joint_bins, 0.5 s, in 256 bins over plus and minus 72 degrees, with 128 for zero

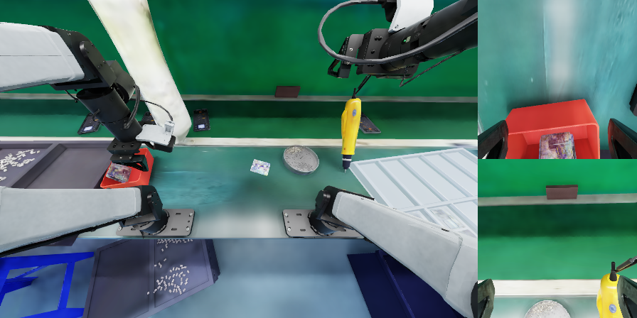R joints -18 52 65 -49 -16 -10, 277 -270 304, 82 2 -57, 2 -100 -2, 98. L joints 12 65 50 -75 -1 98, 158 266 114, 0 2 -100, -100 -6 -1, 80. Camera -87 1 425, 61 0 -80, 0 -100 0

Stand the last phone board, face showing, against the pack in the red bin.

128 128 128 128 128 128 255 104 129 119 142 149 114 207
